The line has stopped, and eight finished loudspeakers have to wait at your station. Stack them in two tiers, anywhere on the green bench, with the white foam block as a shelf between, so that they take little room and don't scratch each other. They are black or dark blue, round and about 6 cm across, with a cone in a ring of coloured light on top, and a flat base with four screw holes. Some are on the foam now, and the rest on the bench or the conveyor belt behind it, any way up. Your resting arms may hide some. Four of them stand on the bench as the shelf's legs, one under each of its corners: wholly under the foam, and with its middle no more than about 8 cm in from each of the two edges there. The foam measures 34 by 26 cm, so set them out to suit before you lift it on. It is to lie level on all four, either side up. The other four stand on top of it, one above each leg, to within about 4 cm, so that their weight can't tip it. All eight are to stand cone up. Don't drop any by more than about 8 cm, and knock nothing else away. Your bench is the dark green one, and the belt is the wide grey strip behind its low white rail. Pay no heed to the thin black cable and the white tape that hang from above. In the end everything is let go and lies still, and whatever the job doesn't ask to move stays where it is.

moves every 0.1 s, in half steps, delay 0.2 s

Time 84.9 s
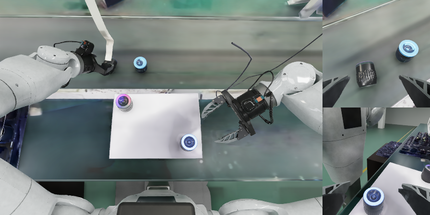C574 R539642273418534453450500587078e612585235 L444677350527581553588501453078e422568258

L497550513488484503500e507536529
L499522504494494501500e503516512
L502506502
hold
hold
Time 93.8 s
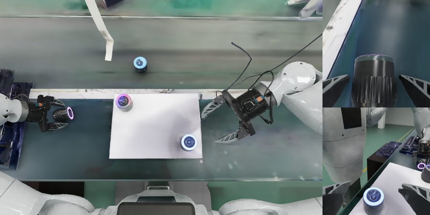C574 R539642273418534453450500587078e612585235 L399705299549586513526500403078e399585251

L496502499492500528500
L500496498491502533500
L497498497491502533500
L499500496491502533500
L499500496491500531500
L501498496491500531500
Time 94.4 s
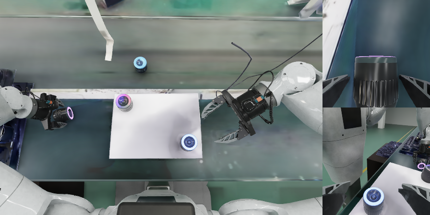C574 R539642273418534453450500587078e612585235 L397705299525597507526500403078e409578257

L500500498491502533500
L501502496491502533500
L503502495491502531500
L501502496491502531500
L499502496491502533500
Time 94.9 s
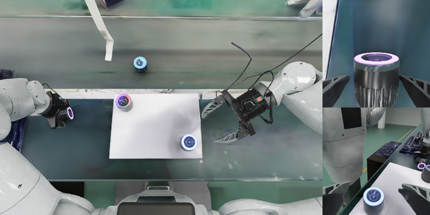C574 R539642273418534453450500587078e612585235 L396705298495600499526501404078e423573263

L501502496489502533500
L501502496489502531500
L503504497494502518460
L503504497497500505460
L500500498500500500460
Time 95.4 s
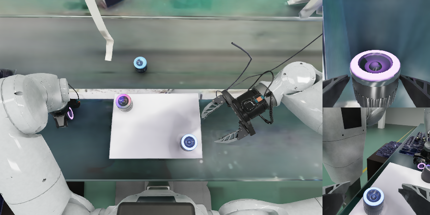C574 R539642273418534453450500587078e612585235 L395705298468594492526500403072e437574270

L500500498500500500460
L500500500500500500460
L500500500500500500460
L500474498
L500450498
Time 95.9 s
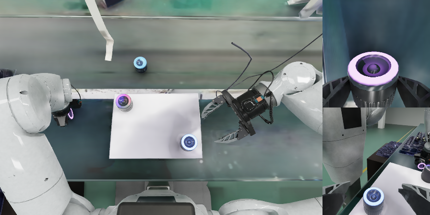C574 R539642273418534453450500587078e612585235 L395706298467594491526500403057e438574270

L497434505
L499434504
L499460504
L497484505
hold
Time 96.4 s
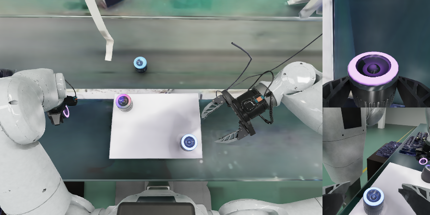C574 R539642273418534453450500587078e612585235 L395694297467594491526500403057e440567265

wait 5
L512500491498498492490e494496493
L546498469494494473490e474482477
L592492442490490449490e449470454
L637474428489492427490e429462430
L669446423491500414490e417464414
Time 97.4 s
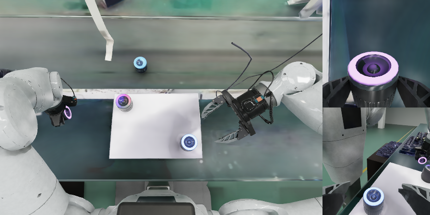C574 R539642273418534453450500587078e612585235 L402693293481597487528493404057e437564260

L680416424493510407490e412472403
L668396429498520410490e417486404
L639394434505526421490e427498414
L600408444507526439490e443504431
L558440464506518464490e466506457
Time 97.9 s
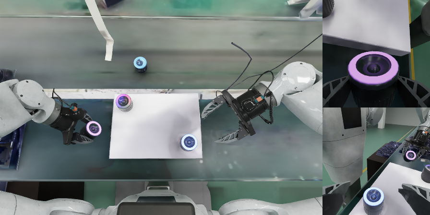C574 R539642273418534453450500587078e612585235 L443675273551582476503471404057e418558241

L524476488503506487490e485502481
L508494498
L504500499
hold
hold
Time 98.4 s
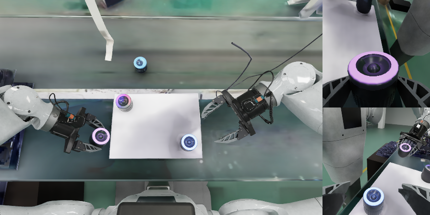C574 R539642273418534453450500587078e612585235 L454665267566570473487474404057e410560233

hold
L516506498502506489490e484516510
L548520495506518470490e454550533
L576532491511524448490e426594552
L588528490514520435490e415622548
L572516492513510438490e425620529
L544506496509502457490e454586513
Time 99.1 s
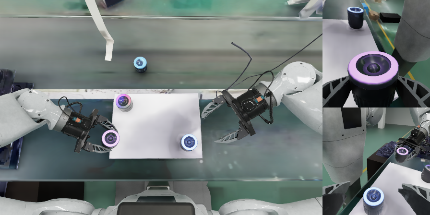C574 R539642273418534453450500587078e612585235 L465668266578553468470487406057e401570238

L516504498502500483490e480536504
hold
hold
hold
hold
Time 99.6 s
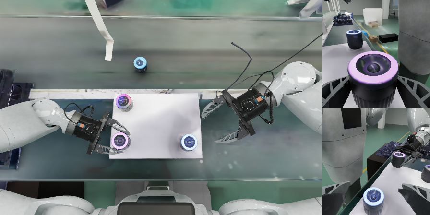C574 R539642273418534453450500587078e612585235 L473669265588534468465500406057e392586241

L500512500
L500524500
L500528500e481536496
L500520500e477538487
L500512502
L500506502500500500522
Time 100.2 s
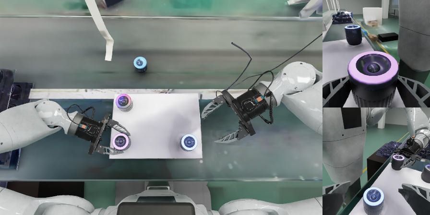C574 R539642273418534453450500587078e612585235 L472674265588534467465500406057e390590242

L500502500500500500522
L500500500500500500519
hold
hold
hold
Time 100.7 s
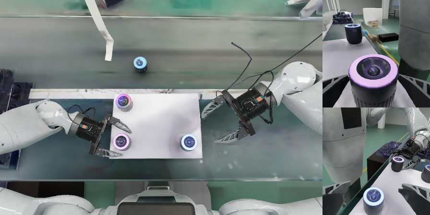C574 R539642273418534453450500587078e612585235 L472675265588534467465500406078e389592241

hold
L489472505
L476444510
L469430515e486482446
L469430515e488482447
L471428517
L469430515
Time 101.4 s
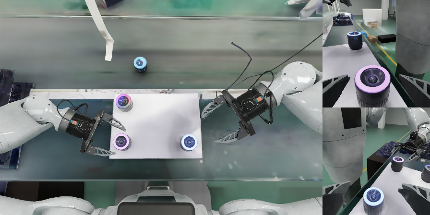C574 R539642273418534453450500587078e612585235 L468664266588534467465498406078e388589235

L480460511
L493488506
hold
hold
hold
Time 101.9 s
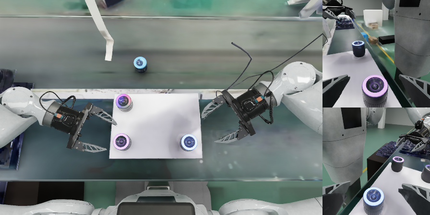C574 R539642273418534453450500587078e612585235 L463654268588534468466500406078e388584229

L500500510500496502500e502496502
L506498538497484505500e511484512
L511498577492468508500e525470527
L512506614489456513500e539460546
L510518643487448517500e553456562
L509530664487442523500e566456573
L507546677488440527500e579462585
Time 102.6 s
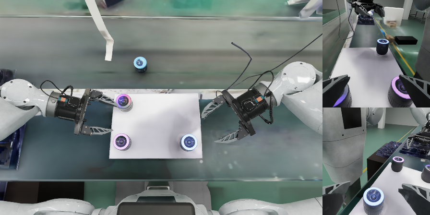C574 R539642273418534453450500587078e612585235 L466654288592538490492492401078e394578235

L509558676490442529500e590472590
L513572667493444530500e599486592
L519580647493448532500e604500589
L527586621493454530500e604512581
L535586592494462526500e600524572
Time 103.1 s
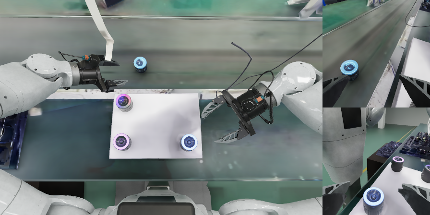C574 R539642273418534453450500587078e612585235 L468666334572560534549490414078e415571255

L537584565493470524500e591530559
L536574543492478520500e576530546
L532558525495484513500e558526532
L523536511497492507500e535518519
L511516502e514508507
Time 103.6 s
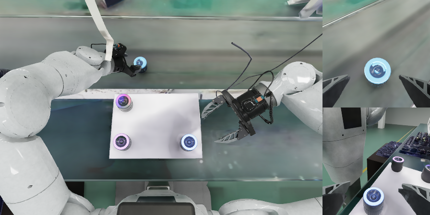C574 R539642273418534453450500587078e612585235 L475685354544575549575499434078e437575270

L502504502
hold
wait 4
L503512503
L505522505
L508528506
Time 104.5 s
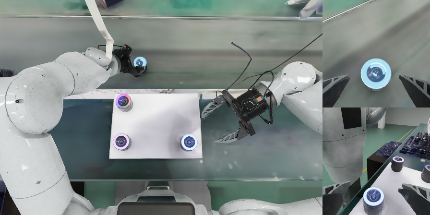C574 R539642273418534453450500587078e612585235 L477689355542576549576500435078e441578273

L508528508
L508528508
L505518503
L505518503
L508522506
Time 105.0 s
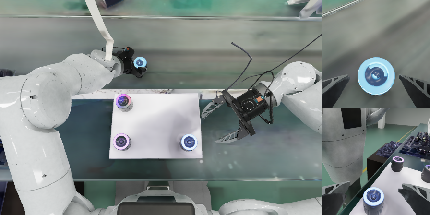C574 R539642273418534453450500587078e612585235 L479695357542577549576500435078e443583276

L508528508
L508528508
L508528508
L505518505
L505514503
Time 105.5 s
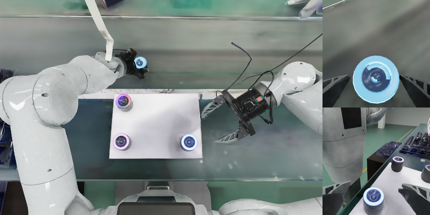C574 R539642273418534453450500587078e612585235 L480701359542577549576500435078e444588278

L505514505
L504512501500500500460
L500504502500500500460
L500498502500500500460
L500500500500500500460
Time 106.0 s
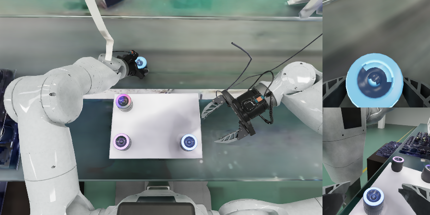C574 R539642273418534453450500587078e612585235 L481705359542577549576500435062e445591280

L500500500500500500460
L500498500500500500460
L500464500
L500430500
L499406506
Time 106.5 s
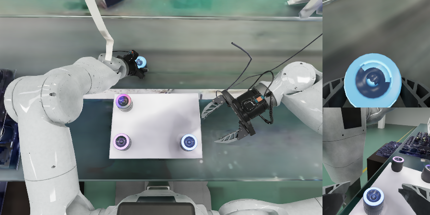C574 R539642273418534453450500587078e612585235 L481704359541577548576500435058e445590279

L499404504
L501406504
L501406504
L501406504
L499406504
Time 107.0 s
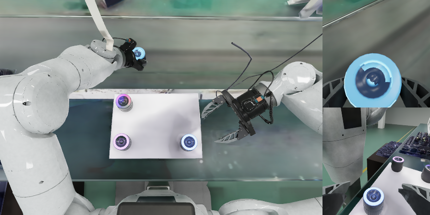C574 R539642273418534453450500587078e612585235 L481684359541577548576500435058e444577273

L501440504
L500476502
hold
hold
hold
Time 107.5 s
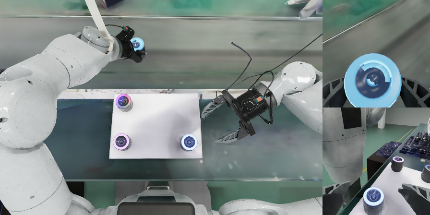C574 R539642273418534453450500587078e612585235 L481670359541577549576500435058e443569267

hold
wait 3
L540498479502514500490e509494496
L634496414504550499490e532482489
L725498324504590499490e560470476
L654500367500562500490e543478482
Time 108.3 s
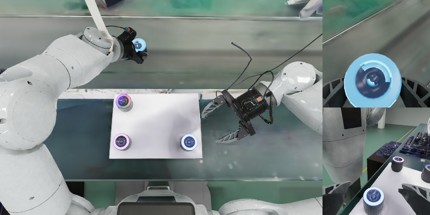C574 R539642273418534453450500587078e612585235 L488669356546576546570501429058e445568266

L636508330498568500490e546478477
L633514281498586502490e553476472
L608520291495574503490e550482474
L535508412497530503490e520492487
L506502482498506500490
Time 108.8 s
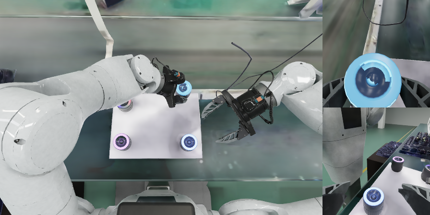C574 R539642273418534453450500587078e612585235 L528671309565576505508501400058e457563261

hold
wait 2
L500512502
L500524500
L498532498
L498526498
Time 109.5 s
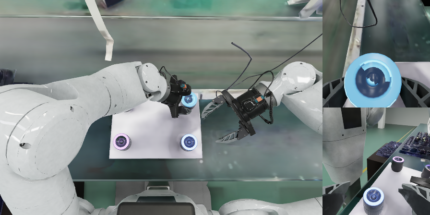C574 R539642273418534453450500587078e612585235 L531673303565576500500500400058e459562260

L500518498
L500510500500500502522
L500506498500500502522
L500502500500500500519
hold
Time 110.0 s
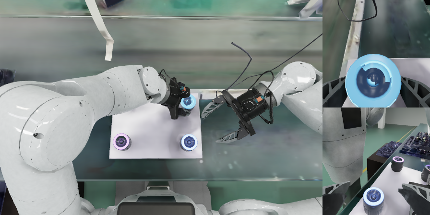C574 R539642273418534453450500587078e612585235 L531677303564577500500500400067e460564262

hold
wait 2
L489464498
L479424499
L477400505
L476400503
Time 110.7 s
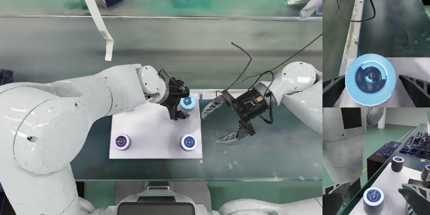C574 R539642273418534453450500587078e612585235 L529673302564577499500498400078e458562260

L476400503
L476400503
L477400505
L477398507
L487436507
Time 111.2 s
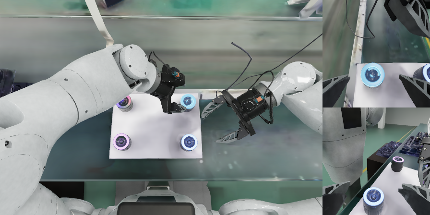C574 R539642273418534453450500587078e612585235 L523649302564577498500498400078e450553247

L497476505
hold
hold
hold
hold
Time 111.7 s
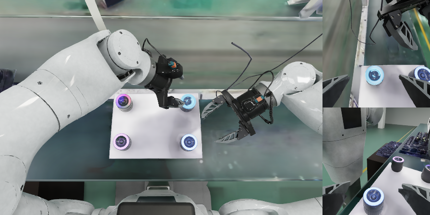C574 R539642273418534453450500587078e612585235 L520639303564577499500499400078e447550241

hold
hold
hold
hold
hold
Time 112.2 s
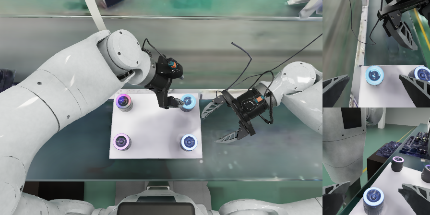C574 R539642273418534453450500587078e612585235 L520639303564577500500500400078e447550241

hold
hold
hold
hold
hold
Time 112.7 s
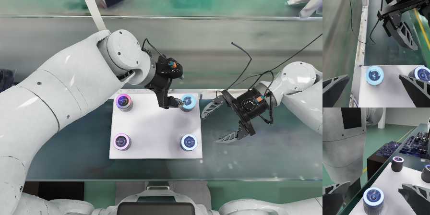C574 R539642273418534453450500587078e612585235 L520639303564577500500500400078e447550241

done
